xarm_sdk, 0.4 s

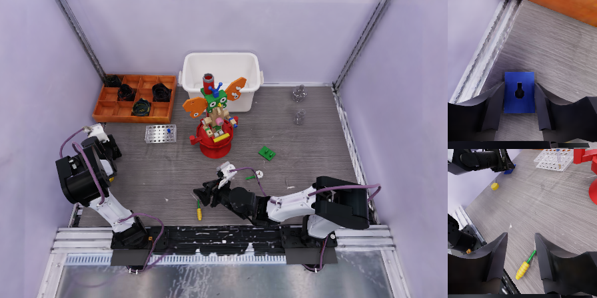R 149 79 135, 63 76 -15, 67 -63 -40, 43. L 369 491 20, 80 32 -50, 38 -93 1, 45. Camera -171 7 968, 49 -1 -87, -1 -100 0
right.set_servo_cartesian([149.1, 79.5, 134.8, -111.1, -64.7, -20.3])
right.set_gripper_position(424)
left.set_servo_cartesian([368.6, 490.7, 20.4, 178.3, -60.0, 23.7])
left.set_gripper_position(448)

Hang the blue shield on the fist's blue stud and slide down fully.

right.set_servo_cartesian([149.0, 79.4, 134.6, -111.1, -64.7, -20.3])
right.set_gripper_position(421)
left.set_servo_cartesian([369.3, 491.2, 68.6, 179.1, -61.1, 23.1])
left.set_gripper_position(293)
